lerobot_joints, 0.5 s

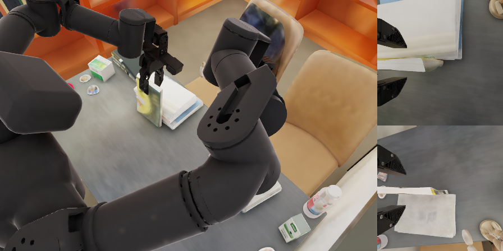R joints -123 -26 121 -93 -49 65 71, 470 -166 300, -17 -9 -98, 97 -19 -15, 54. L joints -90 45 -98 -106 8 66 -82, 439 228 181, -16 2 -99, -98 -12 16, 54. Camera 90 -401 981, 36 42 -83, 76 -65 0
{"right_j1.pos": -122.9, "right_j2.pos": -25.9, "right_j3.pos": 120.6, "right_j4.pos": -93.0, "right_j5.pos": -49.5, "right_j6.pos": 65.3, "right_j7.pos": 71.1, "right_grip.pos": 50, "left_j1.pos": -90.2, "left_j2.pos": 45.4, "left_j3.pos": -98.0, "left_j4.pos": -105.9, "left_j5.pos": 7.6, "left_j6.pos": 66.1, "left_j7.pos": -82.0, "left_grip.pos": 50}

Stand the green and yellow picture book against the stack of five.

{"right_j1.pos": -122.9, "right_j2.pos": -25.9, "right_j3.pos": 120.6, "right_j4.pos": -93.0, "right_j5.pos": -49.5, "right_j6.pos": 65.3, "right_j7.pos": 71.1, "right_grip.pos": 51, "left_j1.pos": -96.4, "left_j2.pos": 45.2, "left_j3.pos": -98.7, "left_j4.pos": -105.9, "left_j5.pos": 7.4, "left_j6.pos": 66.0, "left_j7.pos": -88.1, "left_grip.pos": 51}
